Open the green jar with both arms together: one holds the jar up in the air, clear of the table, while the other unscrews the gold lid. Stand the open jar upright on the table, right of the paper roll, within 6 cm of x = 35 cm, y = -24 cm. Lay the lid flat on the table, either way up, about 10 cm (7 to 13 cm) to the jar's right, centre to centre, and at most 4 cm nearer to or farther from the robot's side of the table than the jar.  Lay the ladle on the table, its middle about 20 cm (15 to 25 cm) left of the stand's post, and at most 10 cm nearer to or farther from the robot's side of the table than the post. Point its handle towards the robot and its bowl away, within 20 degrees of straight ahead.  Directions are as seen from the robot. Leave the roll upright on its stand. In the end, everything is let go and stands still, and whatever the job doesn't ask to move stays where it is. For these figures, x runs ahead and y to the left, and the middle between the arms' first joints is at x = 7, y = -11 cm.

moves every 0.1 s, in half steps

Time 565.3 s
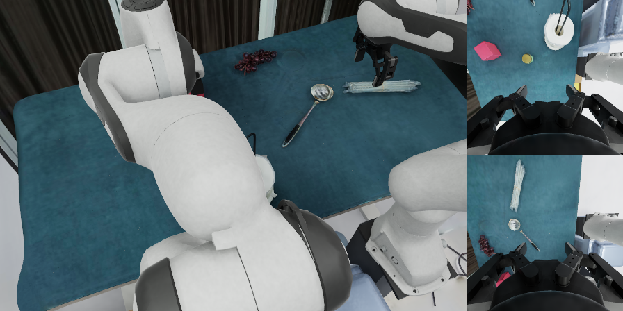C556 R584693437501600499532499405085e622609325 L464692393499600500533500405085e505609281

R500504500496508502500 L502514508500510500487
R499508498492518502500 L504526516500518500487
R497516499485532505500 L507548530500532500489
R496522497479542508500 L508568541499542498500
R497524499475548508500 L508582547497550499500
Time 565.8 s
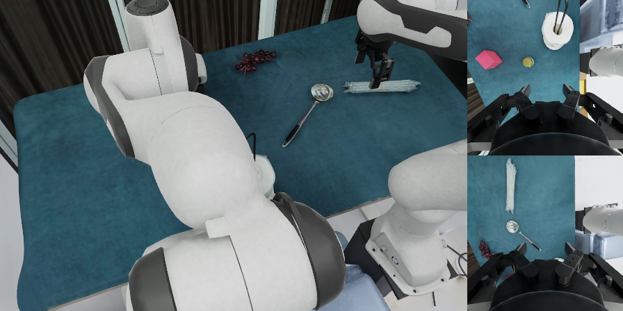C556 R583695436498600495519496402085e621608327 L465697397499600501518501402072e502607284

R497526499472552507500 L507588548497552499500
R496524500472552507500 L506588551496554500500
R494524501471554508500 L506588551496554500500
R494524501471554508500 L506586551497554499500
R494522501471554510500 L506588551497554499500
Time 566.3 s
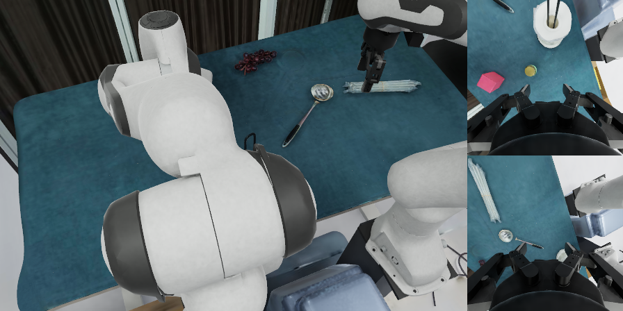C556 R583699436489598483488482402085e618605334 L468711405499600501485501401072e496603297

R494522501471554510500 L504588552497554499500
R495522498471554510500 L504588552498554501500
R495522498471552508500 L504586552496556502500
R495522498471552508500 L503584555496556502500
R493522499468550503500 L502584557496556500500
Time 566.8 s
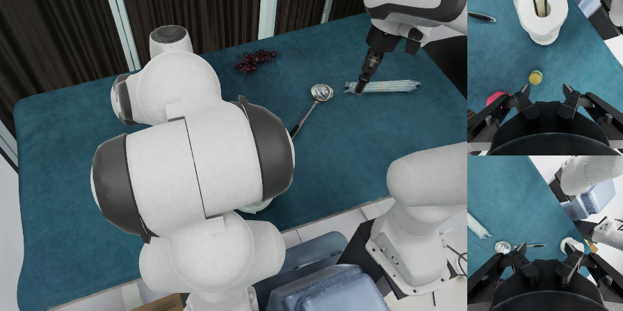C556 R582704436477594474459467415085e615602341 L470725413500600501453501412072e491601313

R493520499464548500500 L501584560497554499500
R493520499461546498500 L501584560497552499500
R492520502461544498500 L502580557497548499500
R495516503470534498500 L504562547497536499500
R495516503468534498500 L503552541499528498500
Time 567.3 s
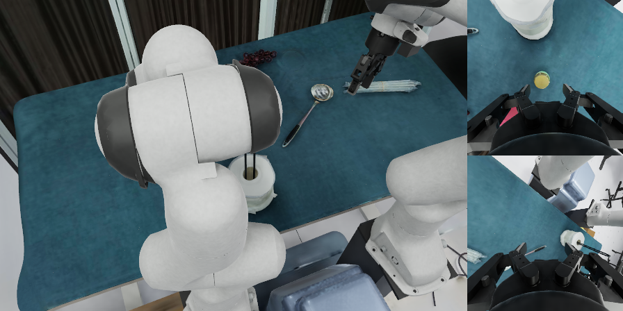C556 R581708435471589464439454436085e613601350 L470737420499600500430499429072e489602329

R494516501465538498500 L503544537499524498500
R493516499462542497500 L501532529499516498500
R494520501460544496500 L499522521499510498500
R493520504460544496500 L499516516
R493520504461542498500 L500510513
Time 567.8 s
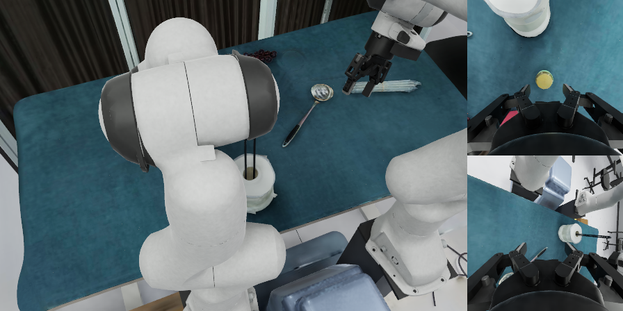C556 R580711435464582456425446460085e612600358 L471740423499600499424499435072e489603335

R493514504468532498500 L500510513
R495514503470532498500 L499510512
R493512504470534498500 L500510509
R495508503475528499500 L499508507
R495506503478524500500 L500506504
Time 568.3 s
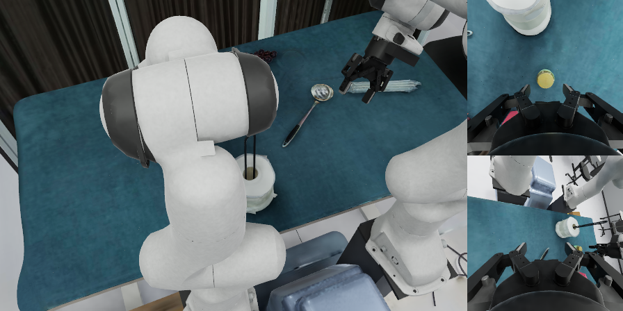C556 R580715435457575450418444487085e611601367 L471741424500600499423500436072e488603337

R495506503478522500500
R495502503483516502500
R496500502487512502500
R496496502492508502500
R496494500493506504500
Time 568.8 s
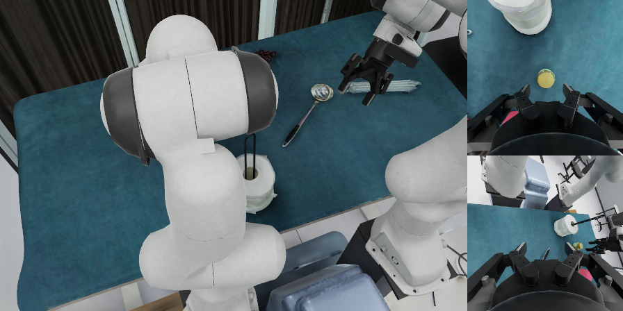C556 R579716435454572449417444495085e611601369 L471742424500600499423500436072e488603338

R496494500495504503500
R497494499495504503500
hold
hold
hold
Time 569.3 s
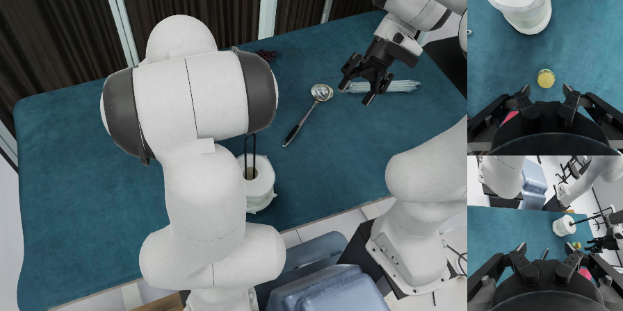C556 R579715435452571448418443498085e611601370 L471742424500600499423500436072e488603338

hold
hold
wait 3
L504516498
L504534498
L505548497
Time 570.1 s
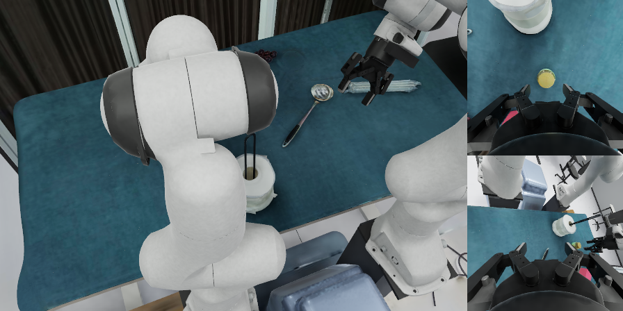C556 R579715435452571448418443499085e611601370 L471743425500600500424500435072e488604338

L505560497
L504562500
L504560500
L504552503
L504544503
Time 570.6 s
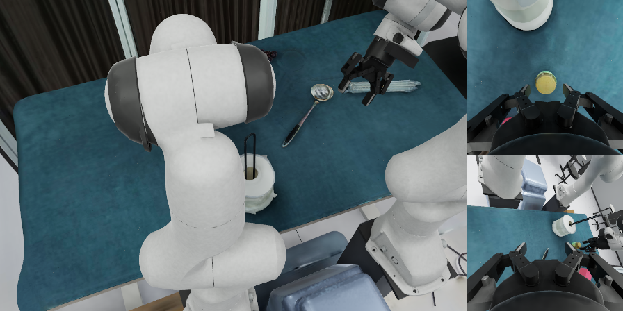C556 R579715435452571448418443499085e611601370 L471751424500600500424500435072e488606344

L504534503
L505528504
L505522504
L505518504
L505514504
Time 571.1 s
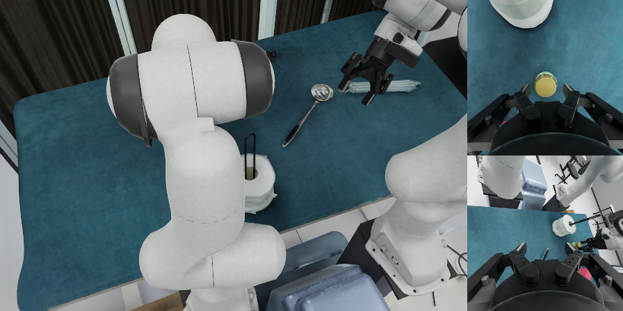C556 R579715435452571448418443499085e611601370 L471753424500600500424500435072e488607347

L505514504
L505512504500502500460
L505512504500502500460
L502510504500500500460
L497506504500500500460
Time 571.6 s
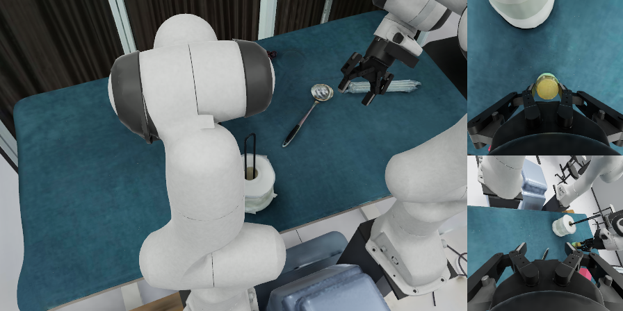C556 R579715435452571448418443499085e611601370 L472755424500600500423500436046e488607348

L496502505500500500460
L496500502500500500460
L498500501500500500460
L497500499500500500460
hold
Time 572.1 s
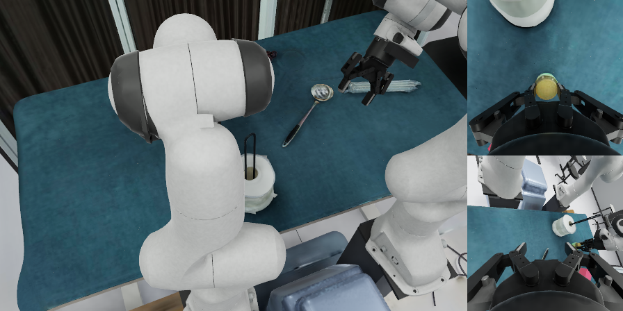C556 R579715435452571448418443499085e611601370 L471755424500600500423500436043e488607348

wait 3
L502470499500502500490
L502440499500506500490
L502438499
R496506497495504498500 L521420496500512500490
R493510495489506497500 L538410494498520501490
R492512493487510496500 L548410493498522501490
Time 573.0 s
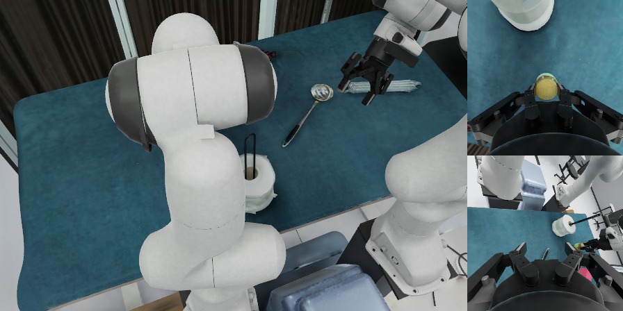C556 R579715435452570448417444500085e611601370 L474747427500600502419501441043e489605343

R488518490481514494500 L569424494496528502490
R484524490477516494500 L582440494496532502490
R483528489472518494500 L594454495496536502490
R486526494478514496500 L571468493496528502490
R486526494478516496500 L569472494496528502490
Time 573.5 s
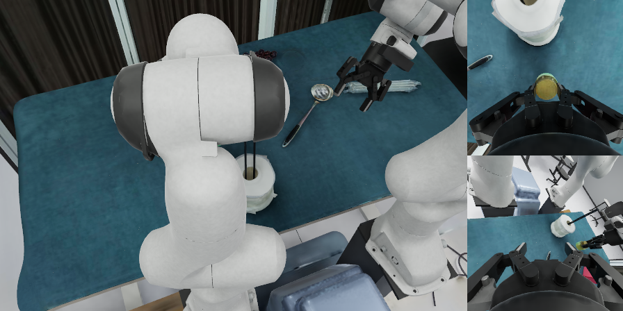C556 R577718432450566444416448514085e610602374 L488740428501600502410502457043e492603337

R485524497477518494500 L572470495496530502490
R484524495474520493500 L582468498496532502490
R487520496479514495500 L567470495496526502490
R485522497478514496500 L572470492497526504490
R485524497475516495500 L576470490496530505490
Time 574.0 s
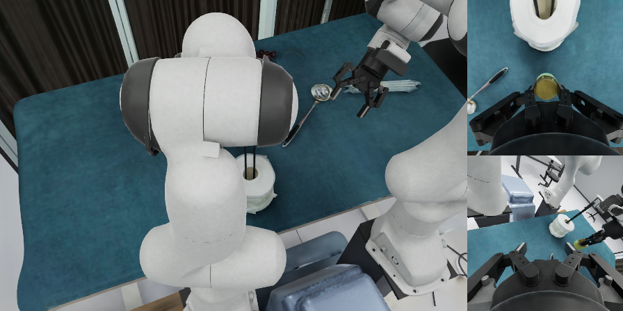C556 R575721430447561441416453528085e610603379 L502739430501600502404502473043e494603337

R482526496472520494500 L584470489496534505490
R486522498478516496500 L562472489496526505490
R486522498477514494500 L564472485497528504490
R486522498474516493500 L565474482497530504490
R483524497471516492500 L575474480497534504490
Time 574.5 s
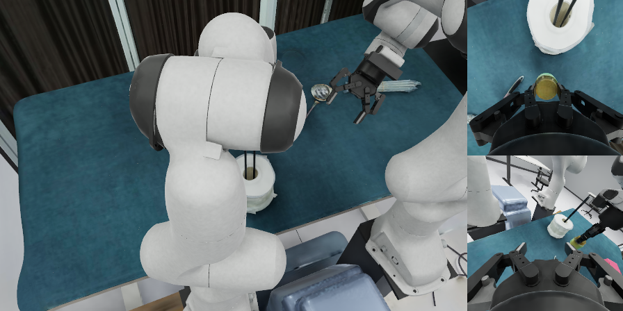C556 R572724428444555438417462541085e609604384 L517737429502600502400502492043e497603337

R481526498468516490500 L585476472497538504490
R480530497468516490500 L589476468497540504490
R481530498468516490500 L582476467496538505490
R481530498468516490500 L579478462496538505490
R482528500466516490500 L578478460497538504490
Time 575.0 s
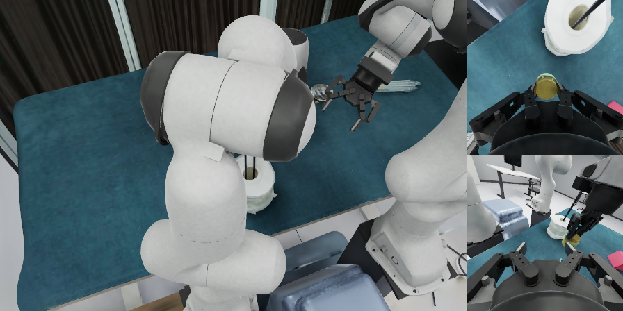C556 R569727426441547434420476555085e608606390 L534736425502600501401502516043e500603336

R480528501468514490500 L576480459498536505490
R481528503469514491500 L570482457498534505490
R484526504471512492500 L562482459498532505490
R486522503476510492500 L552482465498528505490
R487520505478508493500 L539482471498524505490
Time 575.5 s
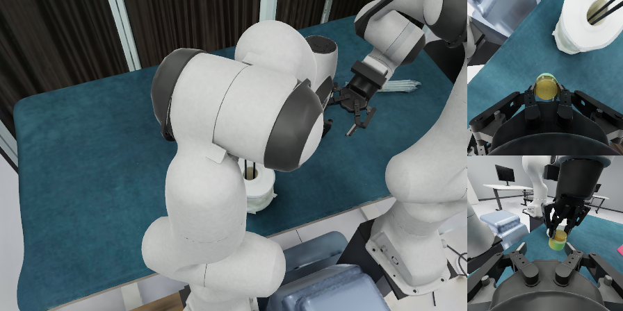C556 R567731424438540432423490563085e607609396 L549736419502600501407502536043e502603335

R489516505482508496500 L528482476498518505490
R490514507485506497500 L520482478498516505490
R491514509487506497500 L515484481498512505490
R493512508489506497500 L513484482498510505490
R493512508489506497500 L511484483498510505490
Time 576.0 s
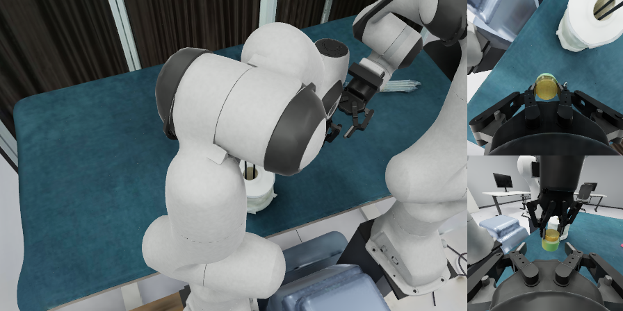C556 R566732423437537431425496566085e607611399 L554735416503600501410502544043e503603334

R492512506490504498500 L512484485498510505490
R492512506490504498500 L512484485498510505490
R493512508490504498500 L509486487498508505490
R493510508493504499500 L503486487496506506490
R496508509496502500500 L497486490496504506490
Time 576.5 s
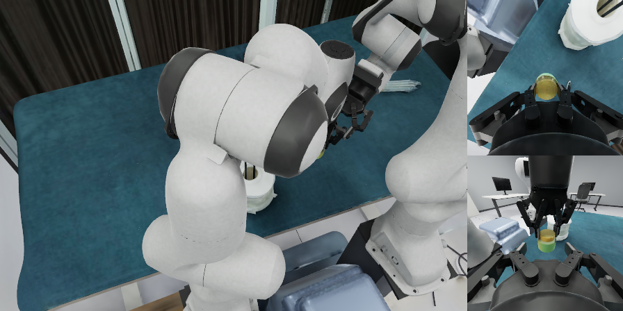C556 R565733423437535431426499567085e607612400 L556735415503600501412502547043e504603334

R496508509 L496486493496502506490
R496508509 L496486493498502505490
R497508508 L496488493
R498506505 L495488494
R499504503 L494490496
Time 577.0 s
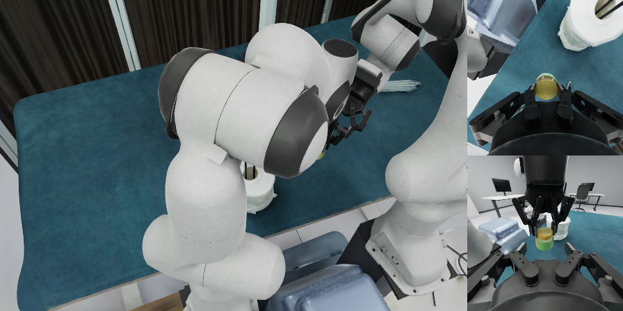C556 R565734424436534431426499568085e606612402 L557735414501600500413501549043e504603334

L493490499
L493492499
L495494498
L496498497
hold
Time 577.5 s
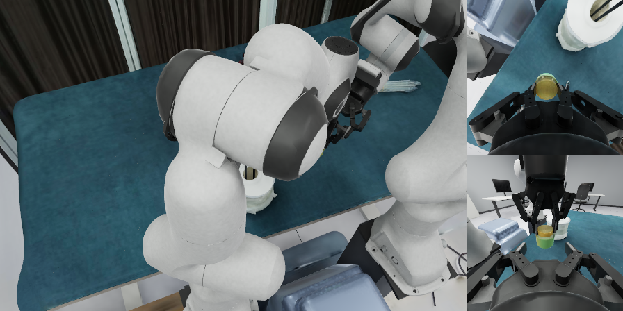C556 R565734424436534431426500568085e606613402 L556733414500600500413500549043e504603333

L500504496
L498504496
L498504496
hold
hold
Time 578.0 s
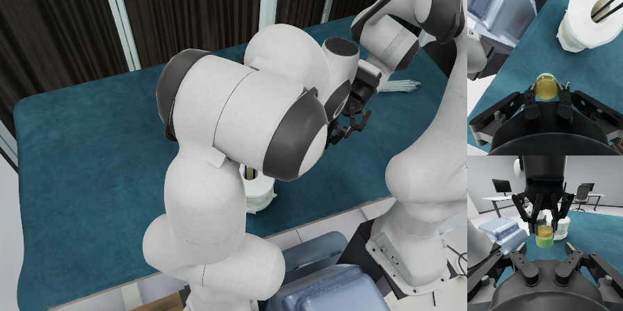C556 R565734424436534431426500568085e606613402 L556734414500600500412500548043e504603333

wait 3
R488506481499502498500
R475516464
R464522451
R459530442
R461532446
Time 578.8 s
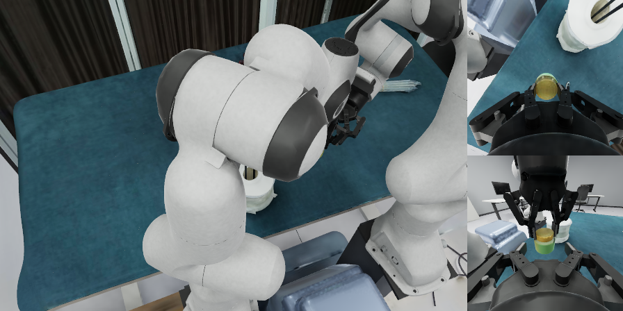C556 R560736419436532430427501568085e605613402 L556734414500600500412500548043e504603333

R466530450
R472526458505502497500
R478524466506502499500
R485520474506502499500
R488518481507500501500
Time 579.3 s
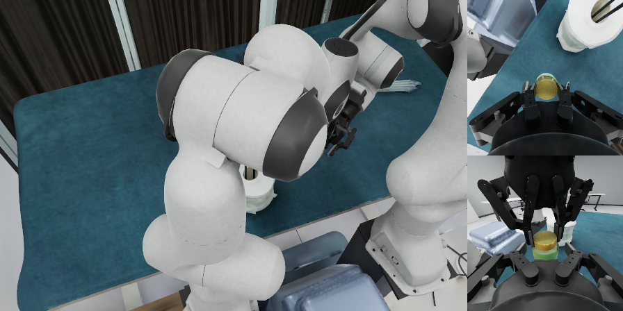C556 R554738412436532430427503568085e602612401 L556734414500600500412500548043e504603333

R494516488507500501500
R497514490507500501500
R501512493509500500460
R502512495509500500460
R502512495507500501460
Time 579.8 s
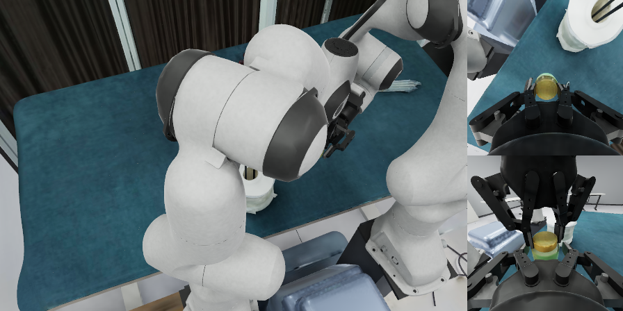C556 R554739412436532430427503568069e602612401 L556734414500600500412500548043e504603333

R501512493507500501460
R501510493505500502460
R500506496504500500460
R501502497502498499460
R501502497502498499460 L504496503
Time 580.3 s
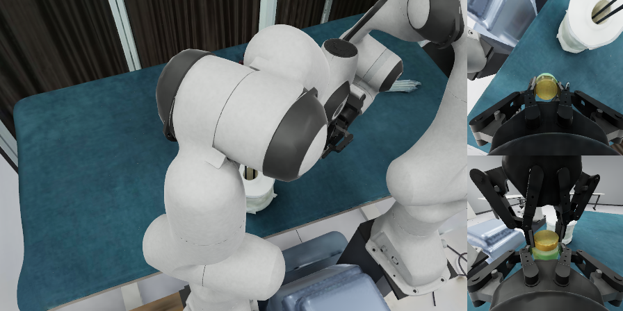C556 R553740411435534432427501569053e602612400 L555734413500600500412500548043e504603333

R501502497500498500460 L504496503
L504496503
L504496503
L504496503
L504496503
R503502496 L504496503500454500490
R503502496 L504496503500412500490
R504502498 L504496503500412500490
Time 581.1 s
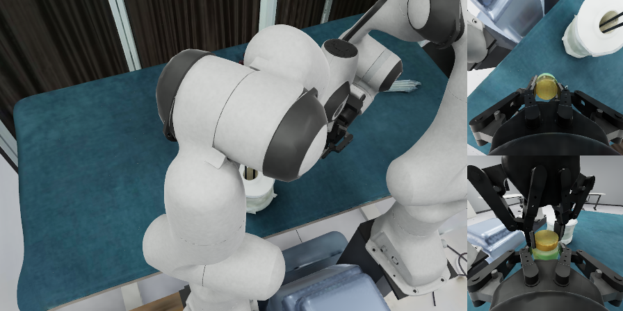C556 R553740411436535432427500568053e602612400 L555734413500600500406500535043e504603333

L505496504500390500490
L504496507500374500490
L502496508502392499490
R504498503494504496490 L502496508502378499490
R502498504494506496490 L500496509502366499490
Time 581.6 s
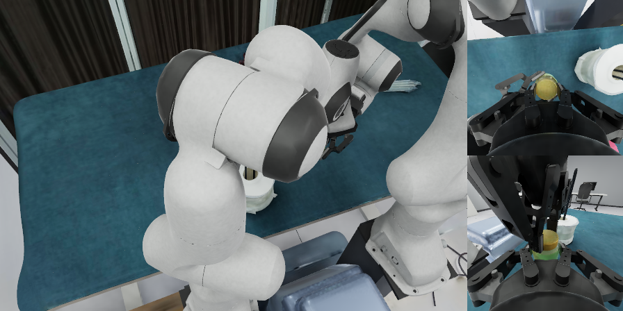C556 R554740411437535431426499567053e602612400 L556734412500600500406500465043e504603332

R502498504495504498490 L500496509502392499490
R502498504e490502503 L500496509500382500490
R501498506e490502503 L498496510500372500490
R500498504 L497498508500394500490
R495494503 L492502506498384501490
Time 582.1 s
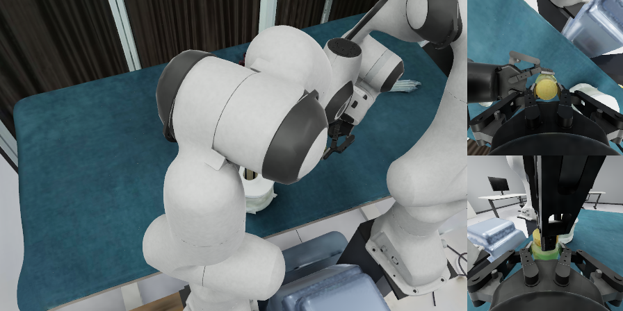C556 R555741411436535432427501569053e602612400 L557733413500600501451501413043e504603332

R492494502 L489506505498374501490
R492494502 L489508505496396502490
R494496501 L490494503496432502490
R496498502 L492482502496464502490
L494468501496480502490
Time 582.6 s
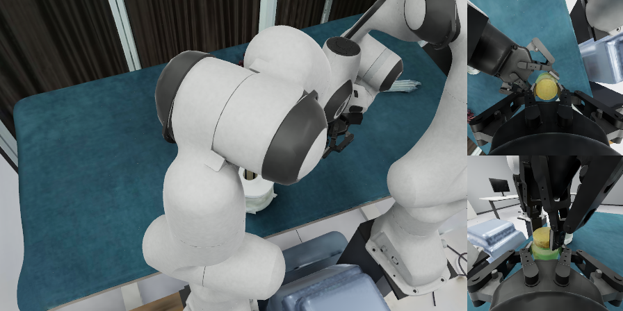C556 R554740411436534431427501568053e601612400 L556732414500600501495501400043e503602331

L494456501496486502490
L484456495496488502490
L471466483494488501490
R503500505 L468480476492490502490
R501500506 L463494472490492503490
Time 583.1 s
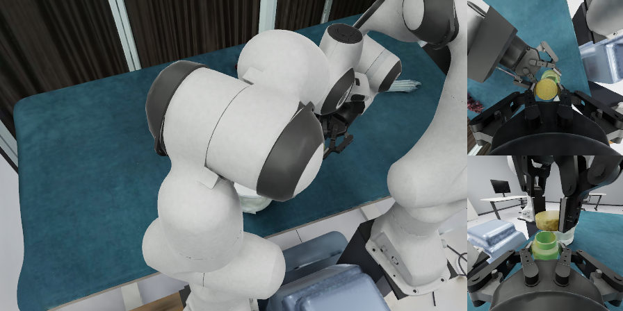C556 R554740410436533430427501568053e600612401 L555723415500600504497504400043e501601325

R501500506 L462504470490494503490
R501500506 L463510467489494501490
R501500506 L464510469491494500490
R503500505 L464510469491494500490
L465508471491494500490
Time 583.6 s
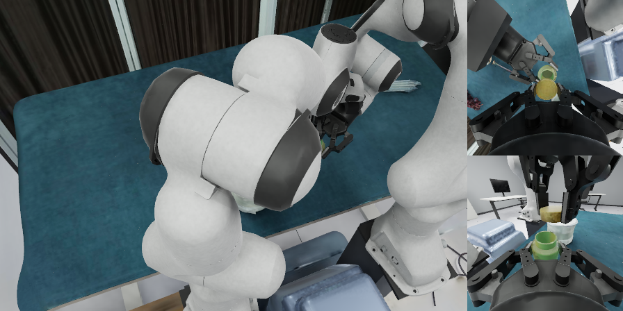C556 R554740411436533431427501568053e600612401 L551722414500600504498504400043e500601322

L468508473491494500490
L474510475491496500490
L479510477491496500490
L484512477491494500490
L485512479491494500490
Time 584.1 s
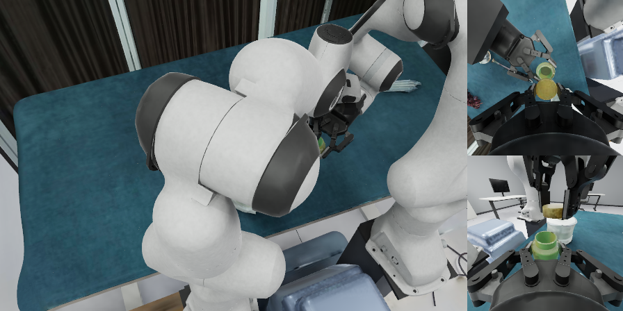C556 R554740411436533431427500568053e601612401 L549722413500600504498504400043e500601320

L485512479491494500490
L486510482492496502490
L490506489494498501490
L495502496
hold
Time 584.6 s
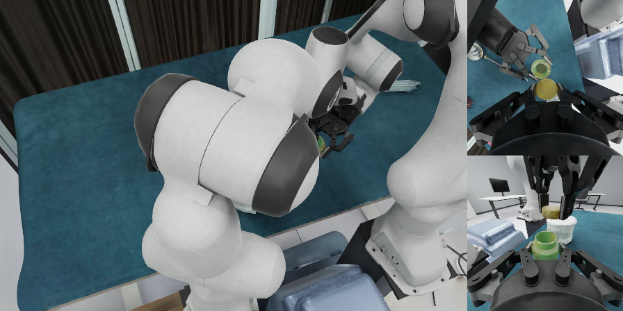C556 R554740412436534431427500568053e601613401 L547724410500600500500500400043e499601320

hold
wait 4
R498526496
R498552496
R495574496
R495590494
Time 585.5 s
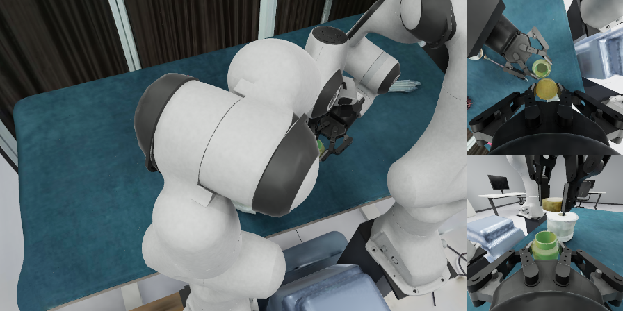C556 R554745411436536432427500568053e600614403 L547724410500600500500500400043e499601320

R494592496
R494588501
R493578508
R494568510
R494554510
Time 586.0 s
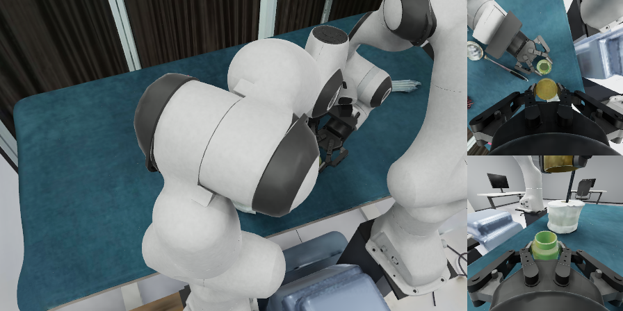C556 R554758410436535432427500568053e597622413 L547723410500600500500500400043e499601320

R494542510
R496530509
R496522509
R495516507498500501532
R495514507498500501532
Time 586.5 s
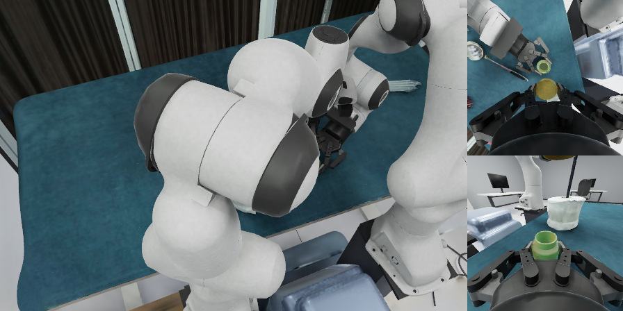C556 R554760410436535431427500568057e596625416 L547723410500600500500500400043e499601320

R496514505498502501532
R497514504498500501525
R498512501498500501516
R500508500498500501508
hold
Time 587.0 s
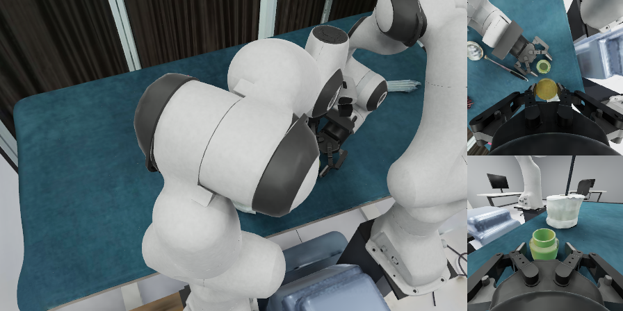C556 R553763411436534431427501568085e596627417 L547723410500600500500500400043e499601320

hold
R500496500
R500494500
R500494500
R500494500
R500494500
R519484520
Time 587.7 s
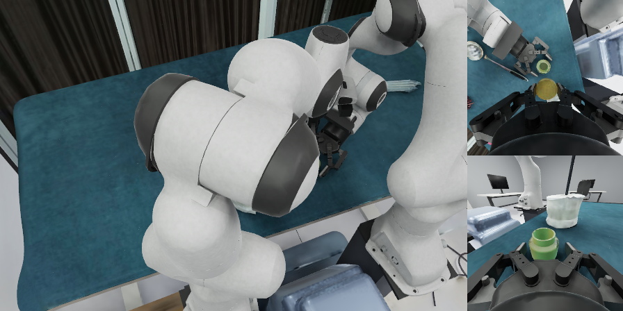C556 R553763411436534431427501568085e596627418 L547723410500600499500499400043e499601320

R539474541
R541476540
R557470545 L514510506
R567464544 L528520510
R576460547498496496500 L539528516
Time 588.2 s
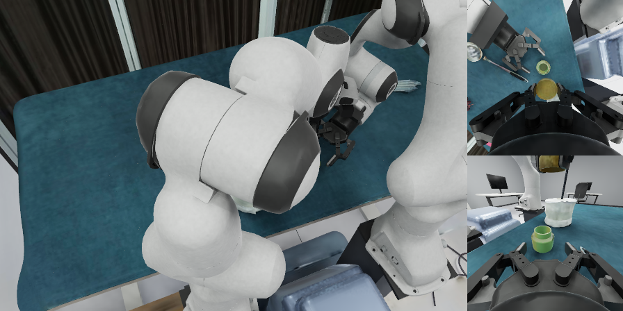C556 R560759419434533433428498570085e599626418 L549724410500600499499499400043e500601322

R564466537499496494500 L536526518
R566464533499496494500 L549534525
R571460529496496493500 L558542533507496501490
R580454529496496493500 L571550538507496501490
R568462524496496493500 L561544532506496499490
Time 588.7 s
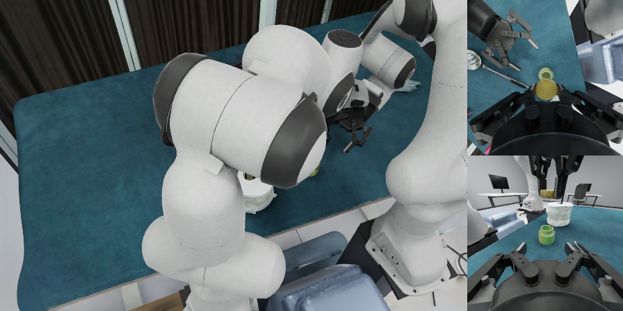C556 R572752426434533433428497569085e604624417 L557730413499600498499498400043e503603331

R571460524496496493500 L566546532
R575460524495496491500 L567548535
R583456527495496491500 L574550539
R570464523495496491500 L564542533
R571462524496498493500 L564544533
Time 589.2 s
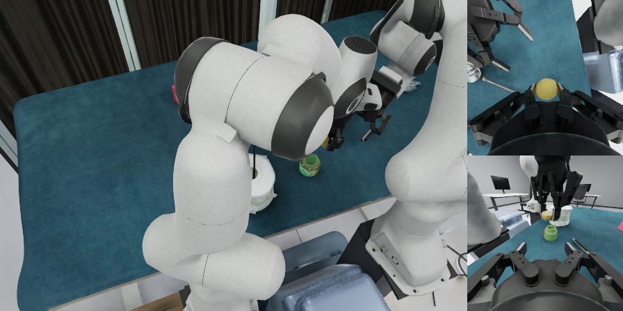C556 R584746432434533433428497570085e609623415 L567738417499600498499498400043e508607343

R574460525496496493500 L563546531
R583456530496496493500 L566550533506498499490
R567466522495496491500 L554540526506498499490
R565466521495496491500 L552554527505498497490
R561468518495496491500 L548566527505498497490
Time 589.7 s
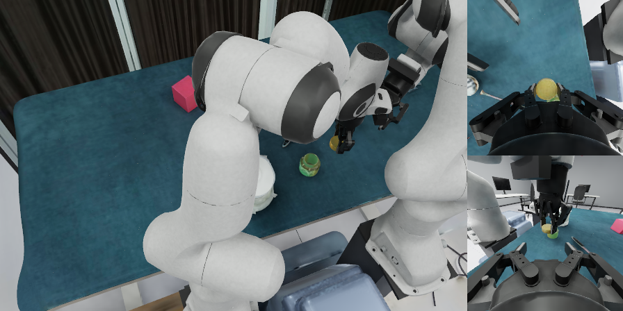C556 R595740437434534433428497570085e613623415 L575746420499600497499497400043e512612353

R547476512495496491500 L535554525505498497490
R532484506495496491500 L529560521505498497490
R520492499494496492500 L523558518508498498490
R513496495494496492500 L520548517508498498490
R512498494494496492500 L518544513508498498490
